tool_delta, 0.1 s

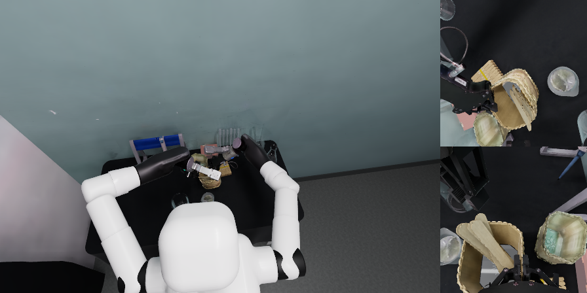R -74 1045 670, -69 73 -5, -16 -9 98, 3. L -129 973 597, 16 92 35, -35 39 -85, 18. Camera 1213, -1 79 62, 100 1 0

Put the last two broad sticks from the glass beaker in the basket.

R500500500500500500497 L482517483504502493501
